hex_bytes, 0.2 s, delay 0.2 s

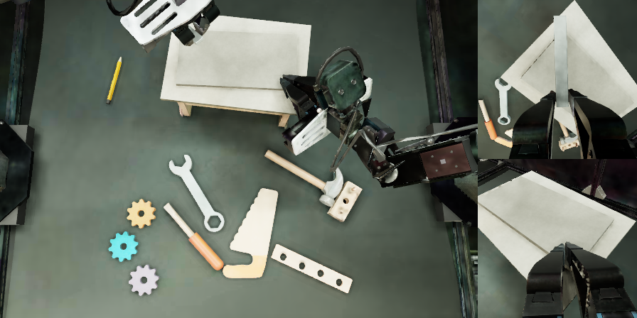R 80 556 241, -59 35 73, 78 -1 63, 0. L -61 488 284, 1 99 11, 75 -8 66, 14. Camera 711, 1 98 20, 100 -1 0

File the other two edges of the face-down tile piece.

800800800800800800FFF7D786281E7B97E6670FFF
